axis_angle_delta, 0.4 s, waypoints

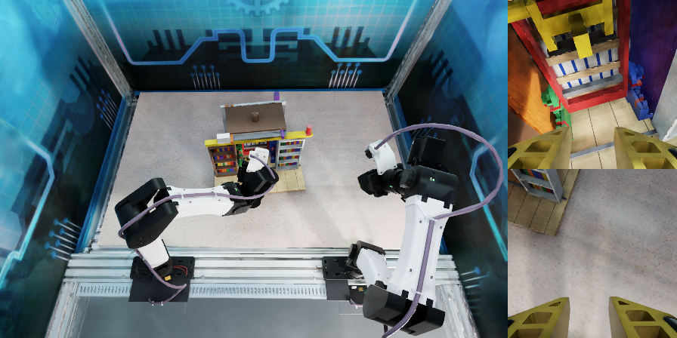R 200 -305 252, 52 24 -82, 42 -91 0, 23. L 322 9 134, 92 -5 -40, -12 -98 -16, 27. Camera -152 -7 942, 48 2 -88, 0 -100 -2

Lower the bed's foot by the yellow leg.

right position: 0.0 0.0 0.0; rotation: 0.27 0.86 0.43 0.1; gripper: 2.3
left position: 1.4 -1.0 4.2; rotation: -0.43 -0.67 0.60 18.4; gripper: 2.8
